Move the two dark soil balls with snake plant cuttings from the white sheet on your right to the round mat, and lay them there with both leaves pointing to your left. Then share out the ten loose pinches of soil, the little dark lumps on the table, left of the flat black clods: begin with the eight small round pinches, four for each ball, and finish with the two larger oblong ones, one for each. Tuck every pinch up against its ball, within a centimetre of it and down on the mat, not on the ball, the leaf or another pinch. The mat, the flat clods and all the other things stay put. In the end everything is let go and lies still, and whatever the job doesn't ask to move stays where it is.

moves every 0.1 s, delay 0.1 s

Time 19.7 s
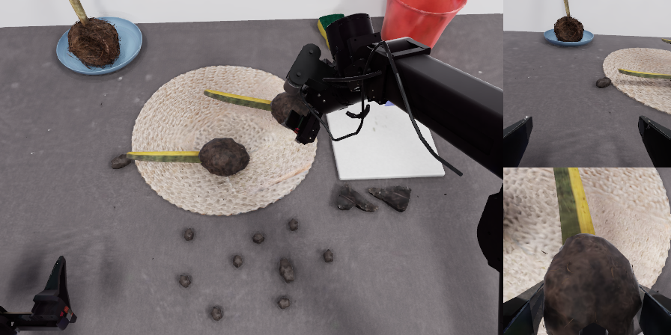C558 R516636364452580536539483590066 L423622294501525597600496500091

R481511492497484505490
R480512492497483505490
R483510490496487505490
R487509490497491505490
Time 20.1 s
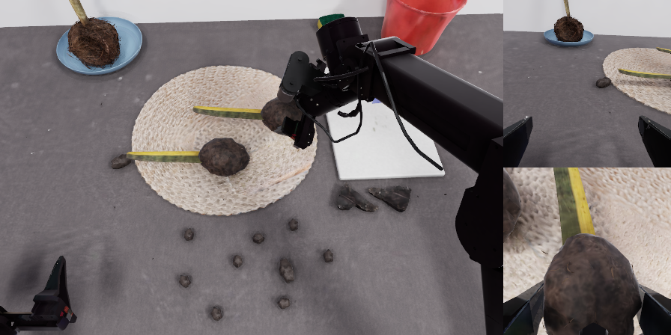C558 R513640364448580529527483595066 L423622294501525597600496500091

R489508492497493506490
R490510493497494506490
R490511492496495506490
R491510493497495506490
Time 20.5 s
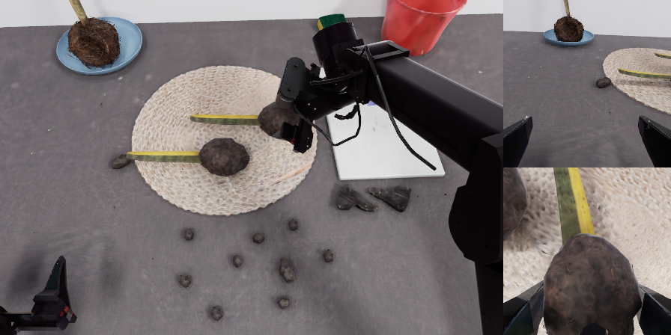C558 R512642363447580527523483596066 L423622294501525597600496500091

R491510493497495506490
R491509492496495506490
R492506492496496506490
R492503492496496506490
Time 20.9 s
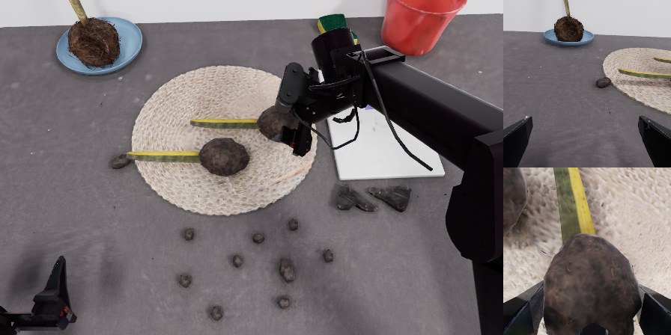C558 R512645363447580526522483596066 L423622294501525597600496500091

R492502492496496506490
R492502492496496506490
R492502492496496506490
R493501494497497504490
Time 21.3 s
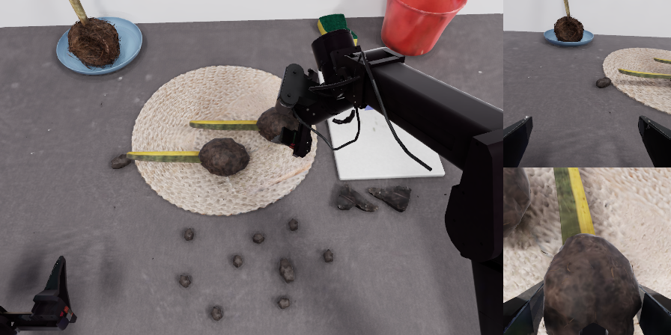C558 R511645363445580524521485597066 L423622294501525597600496500091

R495500496499498503490
R497500498
R498500499
hold
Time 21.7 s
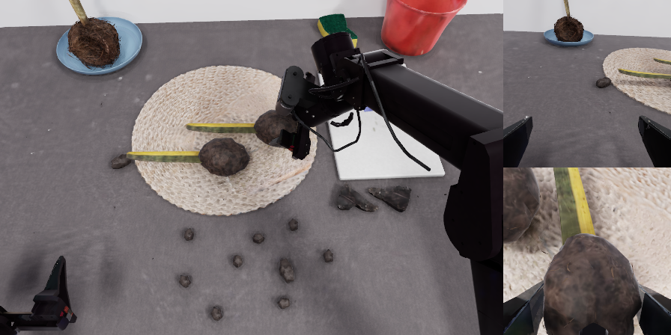C558 R510645361442579522519487597066 L423622294501525597600496500091

hold
hold
R500502500
R500505500
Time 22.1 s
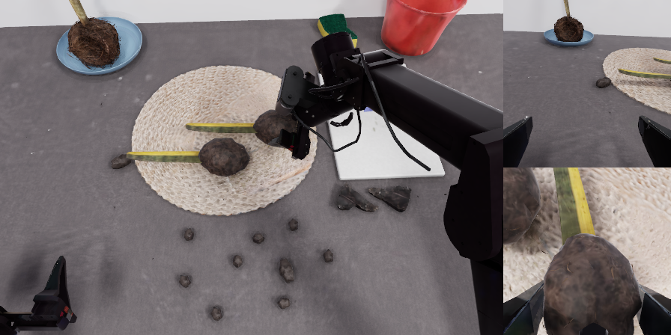C558 R510645361442578522519487597066 L423622294501525597600496500091

R500504500500500500526
R500502500500500500526
R501502499499501499518
R504505498498502497500
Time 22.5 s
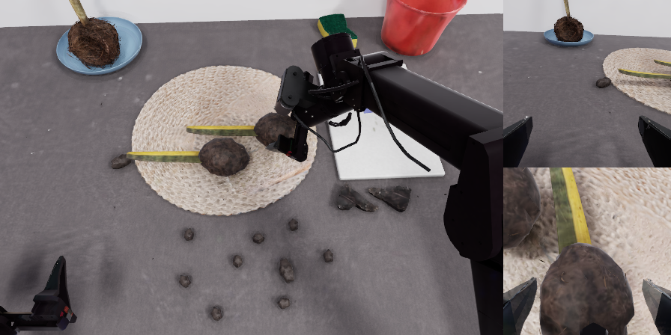C558 R509645362440576522519486597091 L423622294501525597600496500091

R504506498498502497500
R503504499
R502503499
R504494498
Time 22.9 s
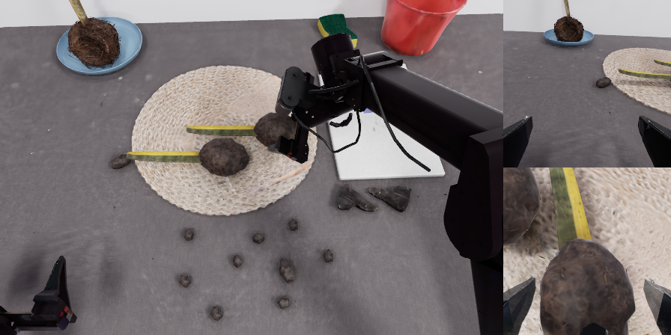C558 R509646362441578522519486597091 L423622294501525597600496500091

R506484497
R512467493500502500500
R517456489500504500500
R522463469497508500488
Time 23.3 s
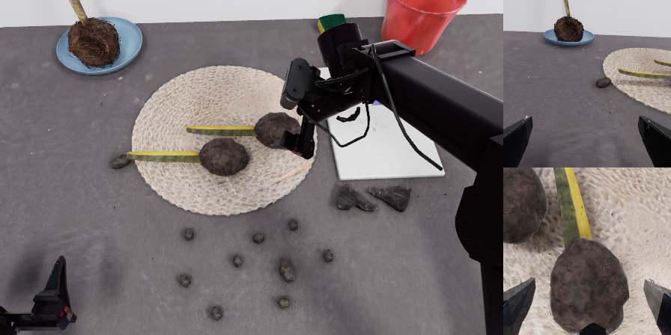C558 R513635359442578524521486597091 L423622294501525597600496500091

R525478451495511500488
R522497441495513501481
R519507442497514501487
R517513442497514501481
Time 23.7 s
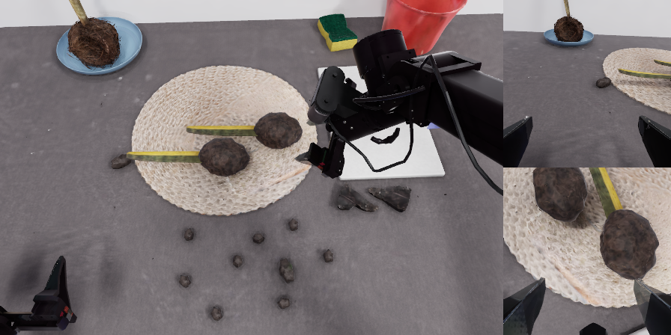C558 R522630339446580525533492594071 L423622294501525597600496500091

R516513442498514501487
R516512442498515501481
R516512443498515501486
R515514449498514501486
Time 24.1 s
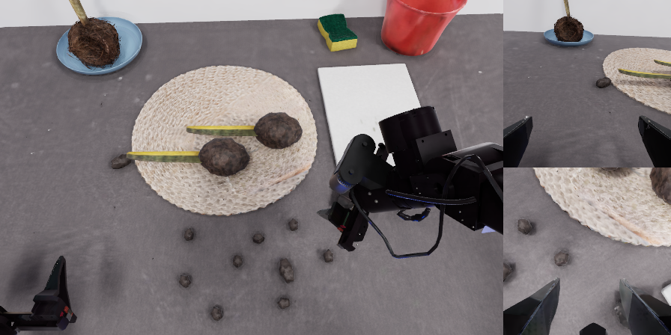C558 R530637311451582531550497586044 L423622294501525597600496500091

R513516456498512501492
R506517475499508501500
R500518491500505501500
R499509501502503501500
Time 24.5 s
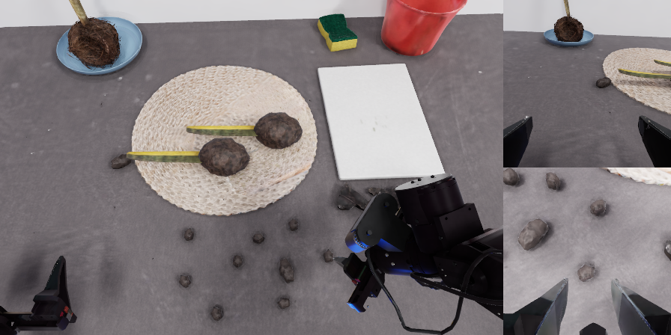C558 R533644298454583533559501581037 L423622294501525597600496500091

R500502503
R500498504
R500499502
R500499502
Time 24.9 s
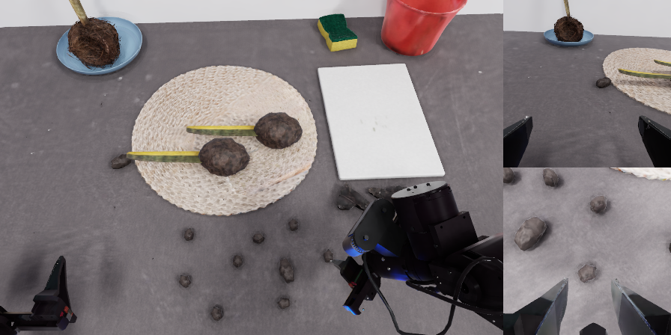C558 R532645298454582534560500580037 L423622294501525597600496500091

R500499502
hold
hold
hold
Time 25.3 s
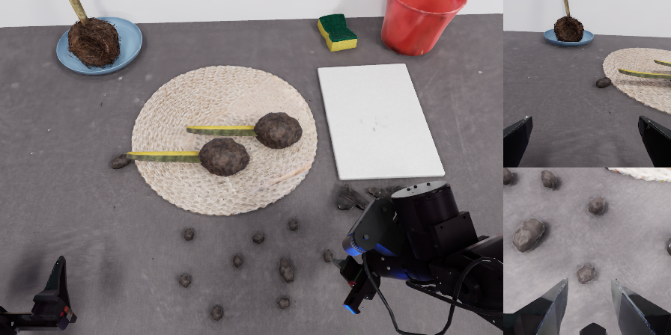C558 R532645299454582535560500580037 L423622294501525597600496500091

hold
R498506501
R495513502
R493518502
R493518504
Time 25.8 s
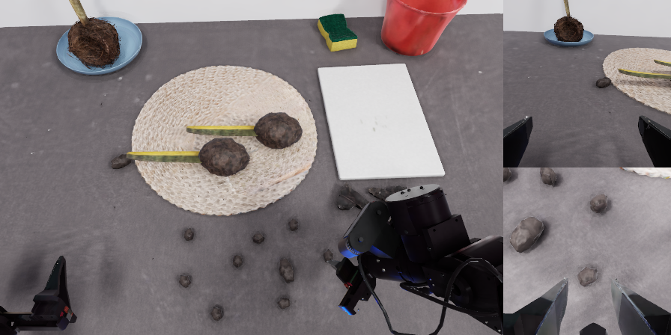C558 R531649299454582534560500580037 L423622294501525597600496500091

R495513504
R497506503501501500472
R499501502500501500472
R500500501500500500485
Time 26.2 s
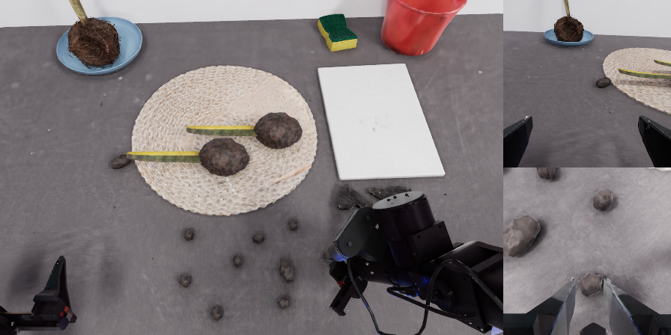C558 R529652300454582535560499580016 L423622294501525597600496500091

R500500500500500500493
R500500500500500500494
R500500500500500500494
R500488500
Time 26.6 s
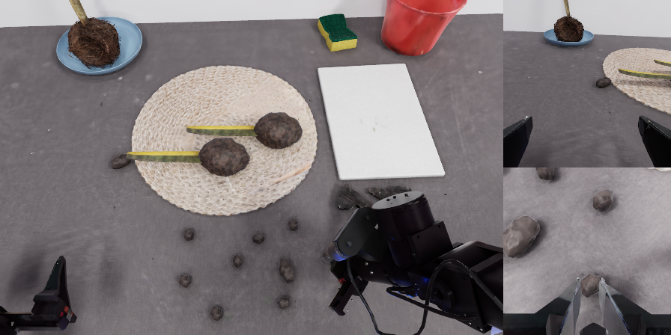C558 R529652300454582535560499580015 L423622294501525597600496500091

R500475500
R500480500
R501494498
R501502497
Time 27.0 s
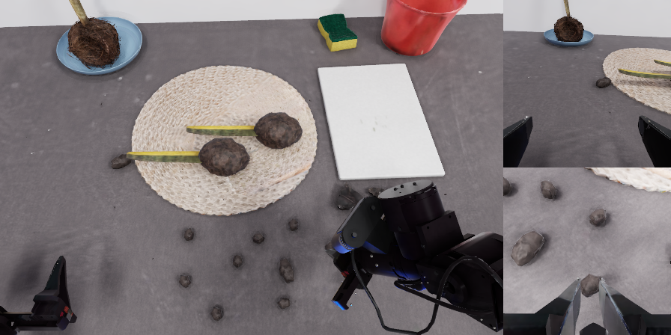C558 R529646300454581536560499580015 L423622294501525597600496500091

hold
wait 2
R498497508499502500490
R497493517500503500490
R496490528500506500490
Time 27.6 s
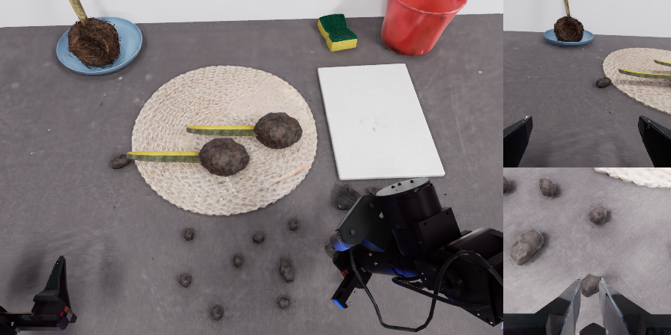C558 R529645303455582536562499579015 L423622294501525597600496500091

R496491534500507500490
R497493528500506500490
R497495528500506500490
R497496533499507500490
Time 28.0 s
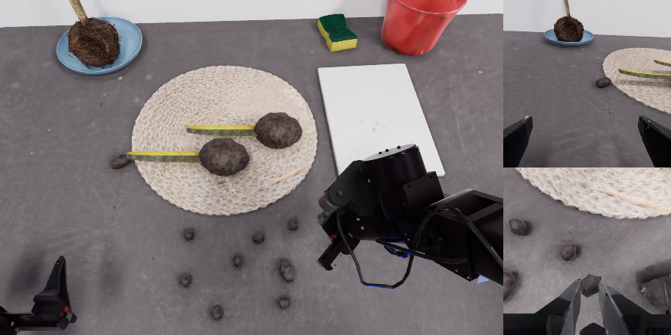C558 R526642314458582539567499574015 L423622294501525597600496500091

R497496535500508500490
R498497535500508500490
R497498536499508499490
R498498535499507499490
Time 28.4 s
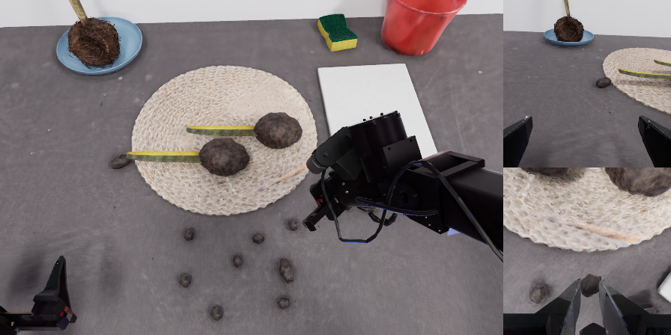C558 R524640329462582543574499567015 L423622294501525597600496500091

R497501534499507500490
R497504535499508500490
R497505534499508500490
R497509528500507500490
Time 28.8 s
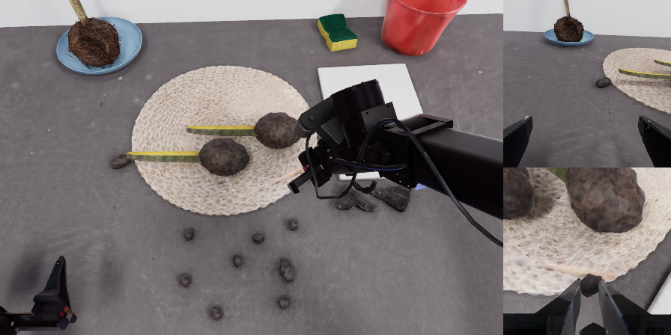C558 R521640342466582546580500560015 L423622294501525597600496500091

R497513522500506500490
R496514517500505499490
R496510515500504500490
R496507512
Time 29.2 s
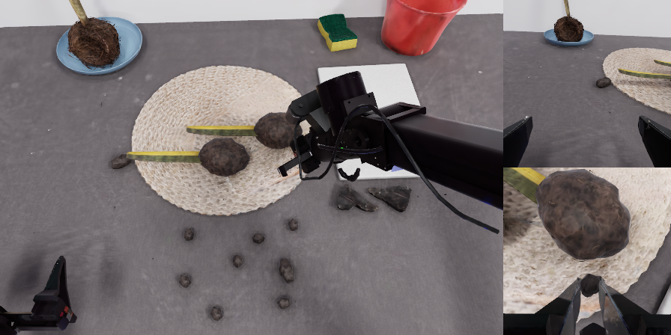C558 R520645348469582547583499556015 L423622294501525597600496500091

R498507509
R498508507
R498508506
R498508506
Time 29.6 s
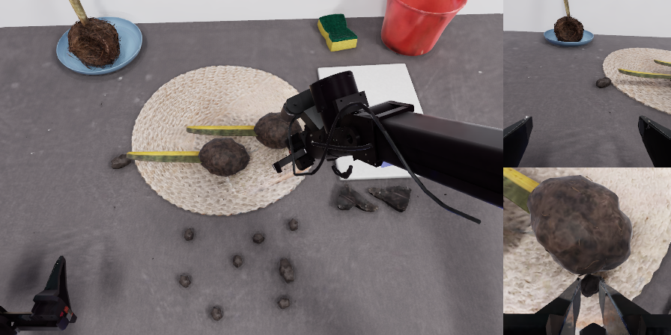C558 R518647351469582548584500555015 L423622294501525597600496500091

R498507506
R498506506
R499504505
R499502503
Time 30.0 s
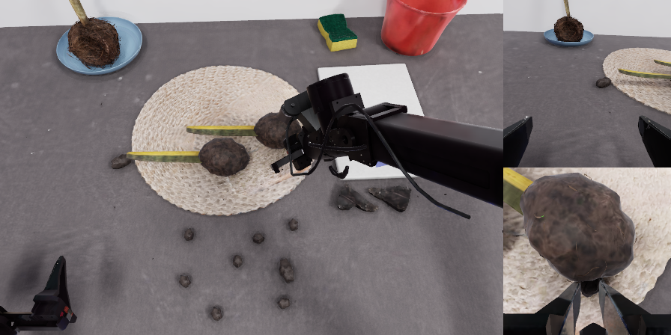C558 R518649352469582547584500554015 L423622294501525597600496500091

R499501502
R500502502
R500502502
R499502502
hold
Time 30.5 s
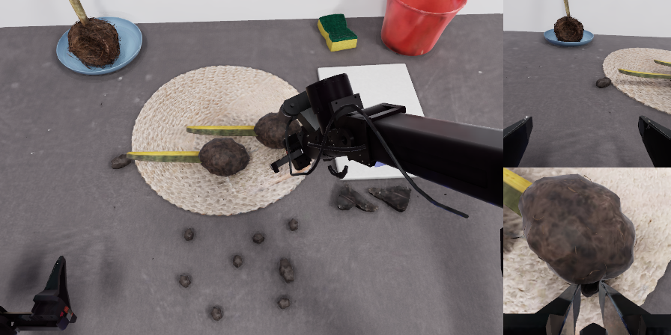C558 R518650353469582548584500554015 L423622294501525597600496500091

hold
hold
hold
R500500500500500500514
R500500500500500500509
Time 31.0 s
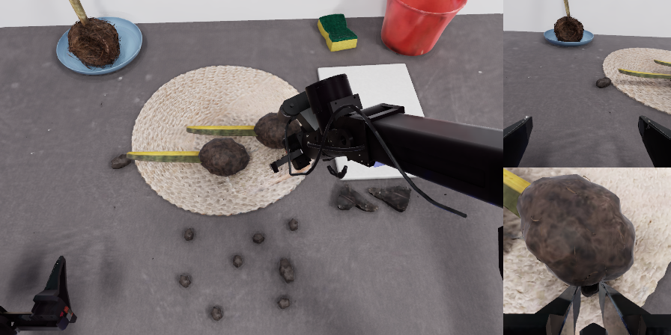C558 R518650353469582548584500554018 L423622294501525597600496500091

R500500500500500500505
hold
hold
hold
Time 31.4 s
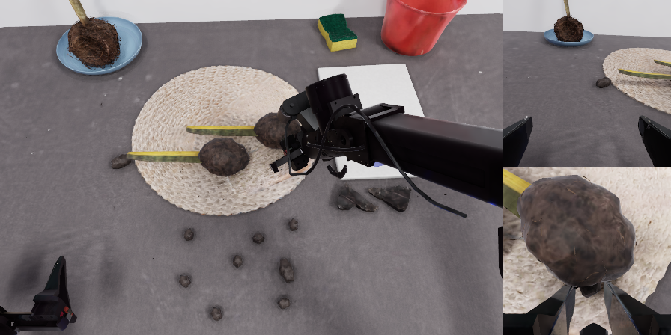C558 R518650353469582548584500554024 L423622294501525597600496500091

R502494496
R504487492
R507479481500497500500
R508474471500493500500
R504480455499488500505
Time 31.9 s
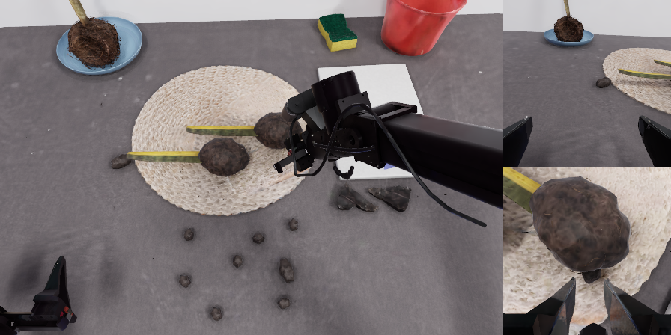C558 R519644349468582548583500555024 L423622294501525597600496500091

R500487443499485500505
R495496436499483500509
R492500436500482500506
R491504447501484500505
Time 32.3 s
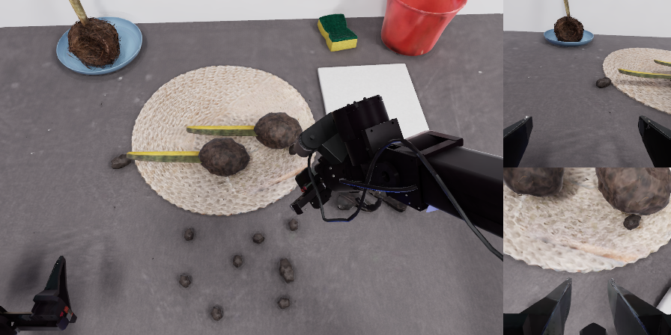C558 R521640324460583540571500571033 L423622294501525597600496500091

R491507455501487501500
R492511474501491501500
R493513489501495501500
R496507498
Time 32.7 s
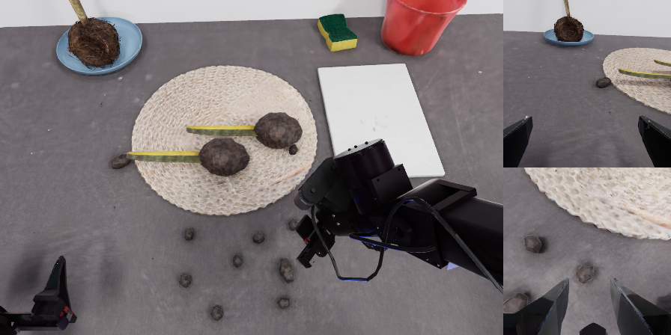C558 R518645313456582535562500579035 L423622294501525597600496500091

R498502499
hold
hold
hold
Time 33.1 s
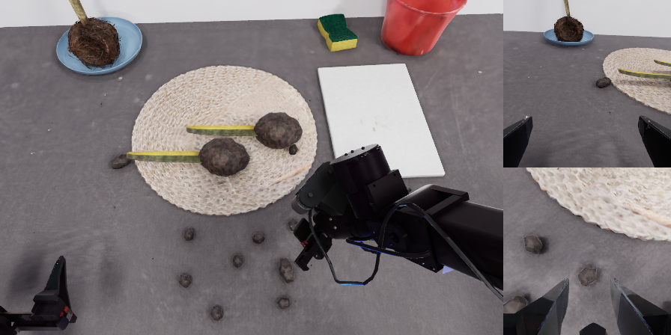C558 R518645313455582536561499579035 L423622294501525597600496500091

hold
R498506500
R496512501
R495518502
R495518503
R496512503
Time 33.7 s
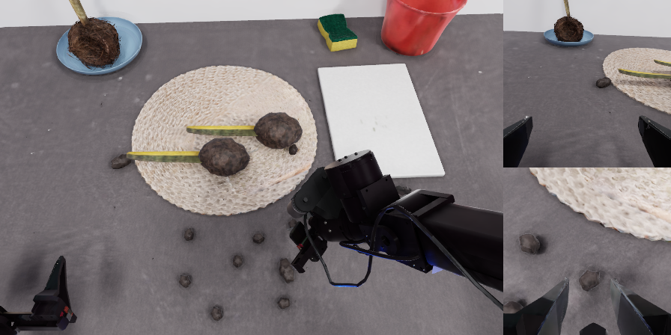C558 R517650313455582535561499579035 L423622294501525597600496500091

R498505502500500500473
R499501501500500500473
R500500500500501500485
R500500500499501500493
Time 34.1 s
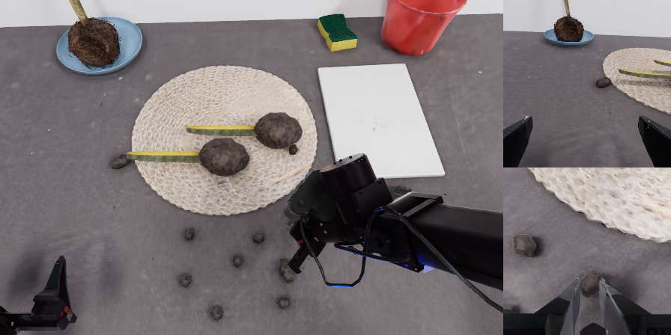C558 R516652314455582535560499580016 L423622294501525597600496500091

R500500500499500500494
R501501500500500500494
R501488499
R501476499
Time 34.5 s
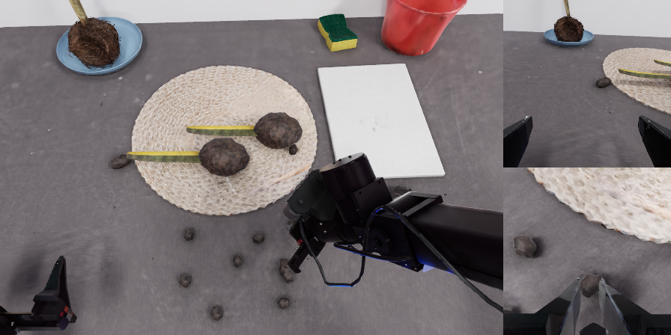C558 R516651313455582535560500580015 L423622294501525597600496500091

R500480500
R500493499
R501501497
hold
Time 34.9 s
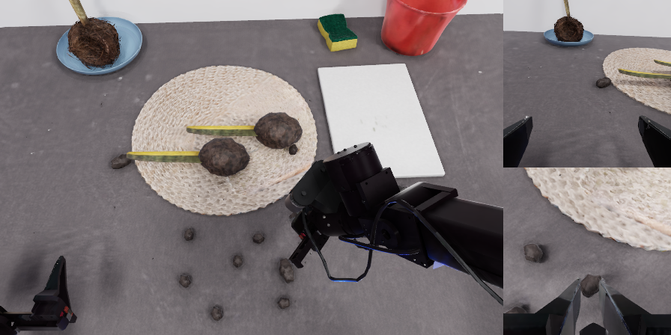C558 R516646314454582535560499580015 L423622294501525597600496500091

hold
hold
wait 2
R502495510500496500490
R504490520500492500490
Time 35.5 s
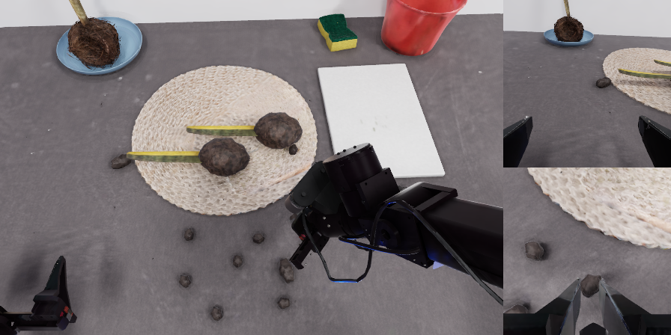C558 R516646314454582534559500580015 L423622294501525597600496500091

R507490528500488500490
R510493530499485500490
R509495526499485500490
R510497526499485500490
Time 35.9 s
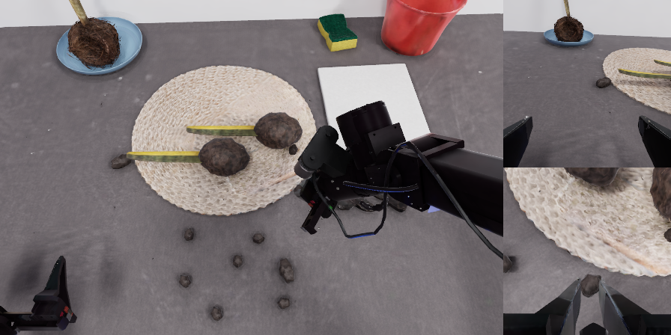C558 R519641328450582528548499588015 L423622294501525597600496500091

R511498527499484500490
R513499528499484500490
R513501528498483500490
R511502528498483500490
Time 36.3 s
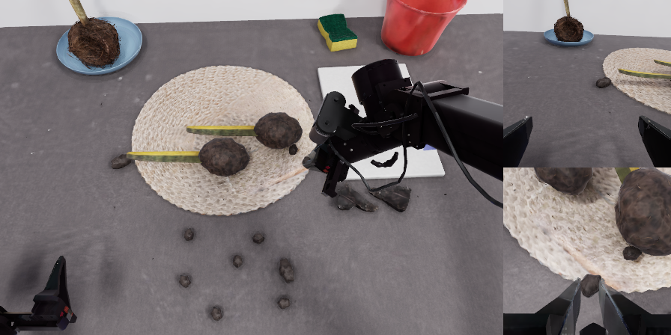C558 R524640342446582519531499595015 L423622294501525597600496500091

R511503526498483501490
R506509521498484501490
R500515515497486501490
R497517510497488501490
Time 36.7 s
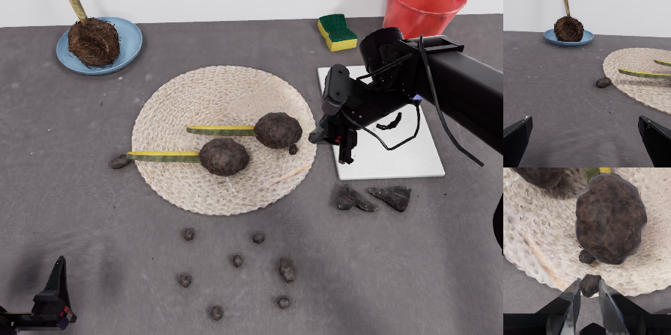C558 R527641353444582511516498599015 L423622294501525597600496500091

R497513508497491501490
R499509505497494501490
R497510500497496502490
R495511497497498502490
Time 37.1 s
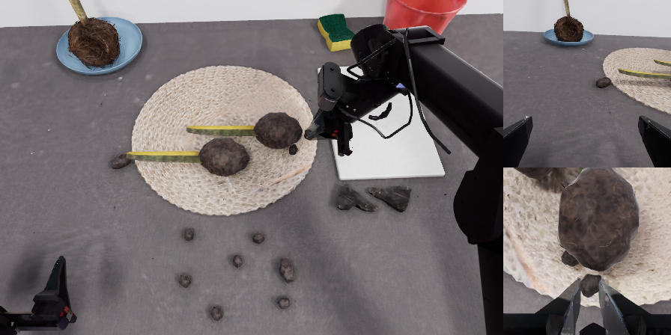C558 R526645357444583504506499600015 L423622294501525597600496500091

R494511497
R493510498
R494511498
R494512498
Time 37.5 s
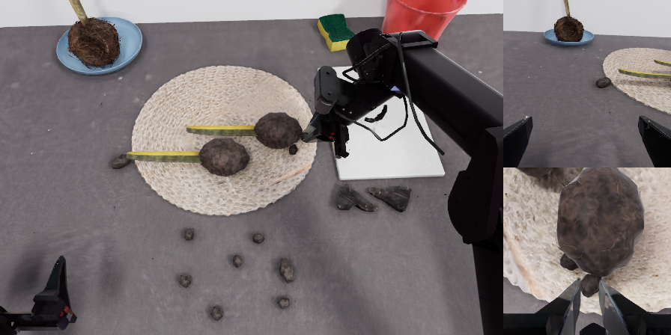C558 R525647357443582504505499600015 L423622294501525597600496500091

R494510498
R495507497
R496505497
R497505497
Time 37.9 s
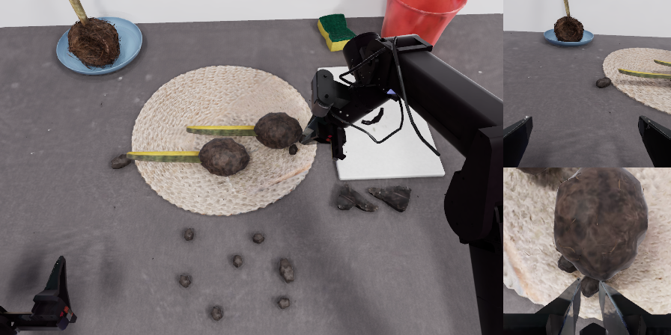C558 R524649358443582503505499600015 L423622294501525597600496500091

R497505497
R497505497
R497504497
R498501498
hold
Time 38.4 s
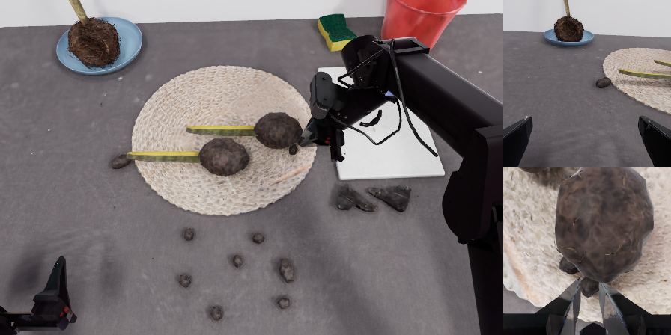C558 R524650357443582502504500600015 L423622294501525597600496500091

hold
hold
R499500499500499500514
R499499499500500500509
R500499500500500500505
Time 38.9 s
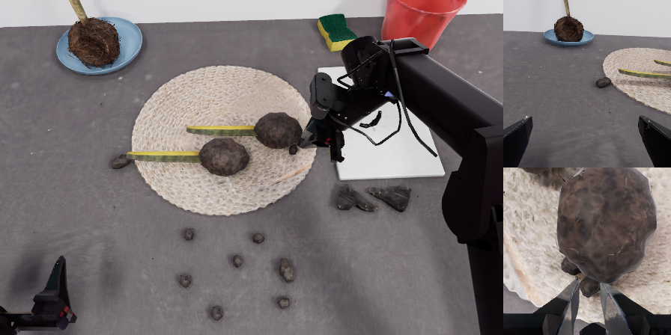C558 R524650356443582501504501600021 L423622294501525597600496500091

hold
hold
hold
R505492500
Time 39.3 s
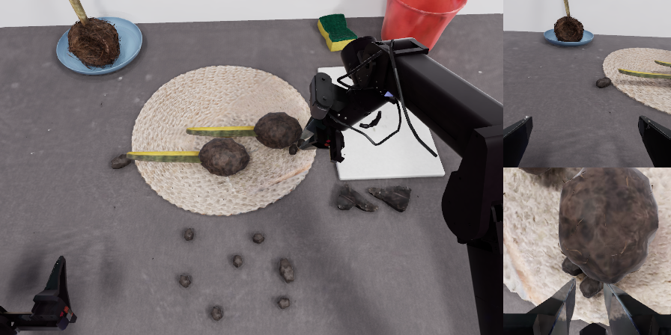C558 R524650356443582501505502600024 L423622294501525597600496500091

R509485499
R513476487501500501500
R515471476
R506478460502501501500
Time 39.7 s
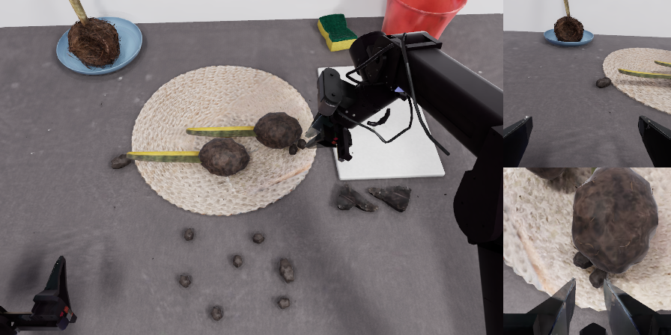C558 R526644353442581501505502600024 L423622294501525597600496500091

R497488447502502502500
R490496442502503502505
R487498443502503502505
R487499444502503502505
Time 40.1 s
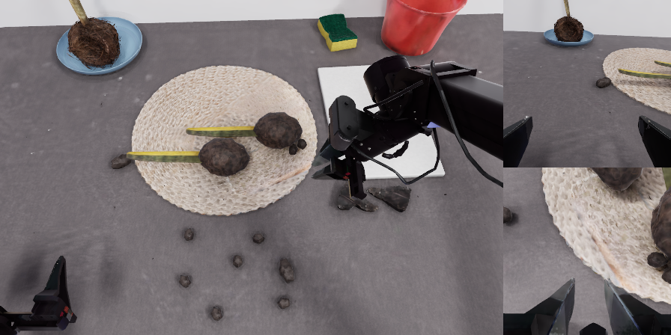C558 R525640328439579502506502600028 L423622294501525597600496500091

R487499444502503503500
R487499444503504503500
R487499444503504503500
R487499444502504502505
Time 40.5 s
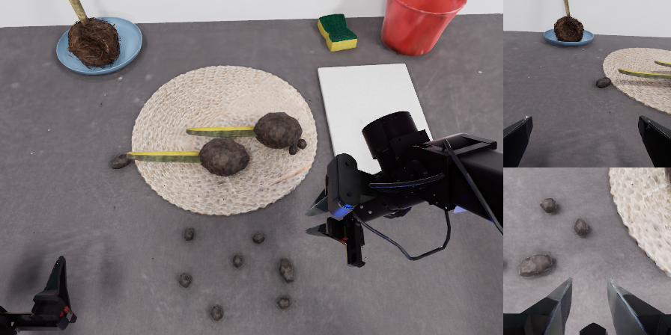C558 R520640306436577503507502600030 L423622294501525597600496500091

R488500445502504501505
R489504453502505501500
R490507461502505501500
R492512480502505500500
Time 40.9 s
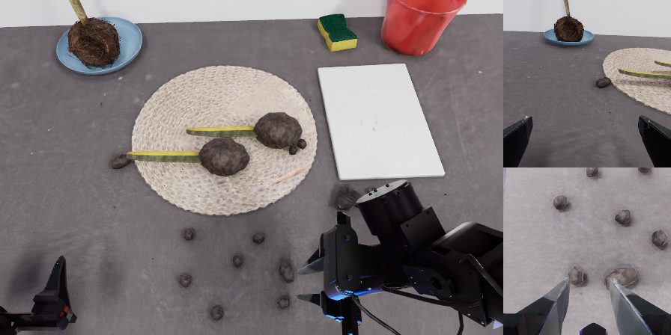C558 R514641281433574504509502600034 L423622294501525597600496500091

R493515495503504499500
R497510504503504499500
R501503506503503499500
R502499506503502499500
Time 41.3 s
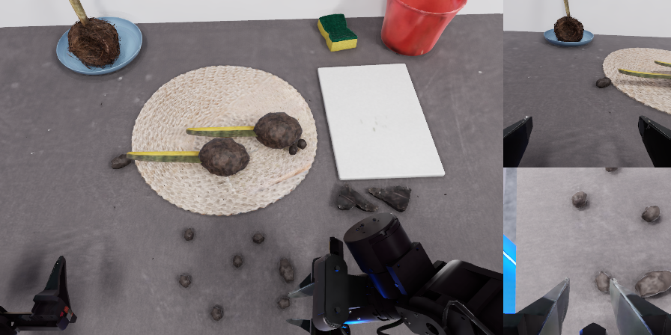C558 R512645278433574506511502599034 L423622294501525597600496500091

R503500505503502499500
R503500505503502499500
R503500505503502499500
R502500504
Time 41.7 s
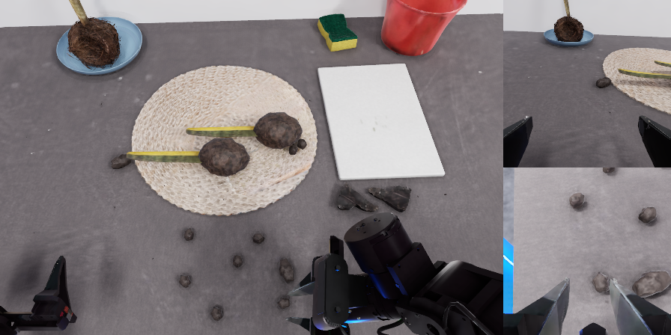C558 R512645279433574507511501599034 L423622294501525597600496500091

R502500502
R501500501
hold
hold
